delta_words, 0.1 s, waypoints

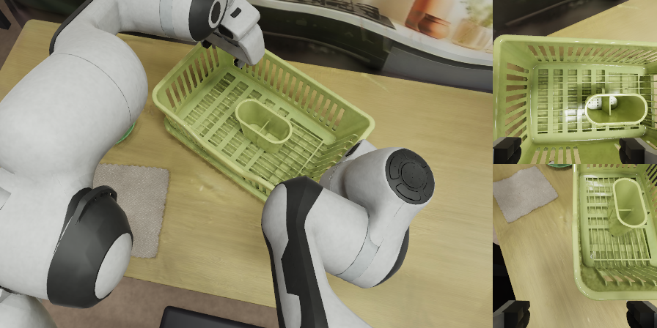R 126 730 221, -24 95 19, 62 0 79, 74. L -49 706 529, 10 99 -5, 78 -11 -62, 76. Camera 1016, 0 93 37, 100 0 0

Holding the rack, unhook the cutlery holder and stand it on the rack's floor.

done
